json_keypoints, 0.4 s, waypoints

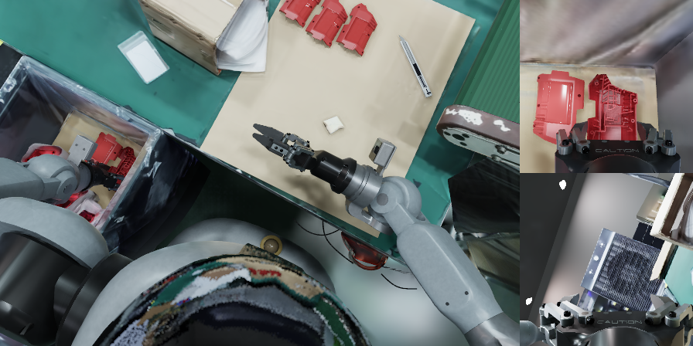R 299 118 195, 0 98 19, 38 18 -91, 100. L 138 435 -222, 25 -10 -96, -6 -99 9, 70. Camera 112 18 993, 15 7 -99, 42 -91 0
{"right": {"points": [299.1, -0.2, 171.8, 276.8, 107.0, 249.5, 321.9, 128.2, 140.1]}, "left": {"points": [108.1, 447.5, -106.2, 135.3, 390.6, -217.8, 140.7, 480.4, -225.8]}}

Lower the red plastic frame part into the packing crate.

{"right": {"points": [299.1, -0.3, 171.8, 276.6, 106.8, 249.8, 322.0, 128.1, 139.7]}, "left": {"points": [108.1, 448.6, -106.8, 134.4, 383.0, -217.9, 141.0, 490.5, -227.2]}}
